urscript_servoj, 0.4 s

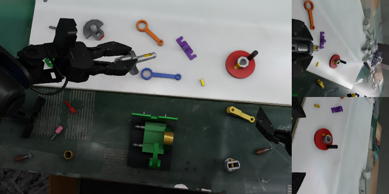R joints 29 -11 -34 -156 -6 69 43, 369 -335 116, 77 23 -60, 29 -96 0, 108. L joints -19 43 -9 -127 50 66 -31, 441 75 170, 33 -78 -52, -84 -50 21, 34. Camera 203 9 893, 18 2 -98, 9 -100 0
servoj([0.5012, -0.1942, -0.5984, -2.7209, -0.1043, 1.1993, 0.7477]) # right
rq_move(0) # right
servoj([-0.3303, 0.7538, -0.1510, -2.2101, 0.8707, 1.1589, -0.5373]) # left
rq_move(175) # left

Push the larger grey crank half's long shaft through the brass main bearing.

servoj([-0.0856, 0.8694, -0.0233, -2.3439, 0.8474, 0.9262, -0.7032]) # left
rq_move(255) # left
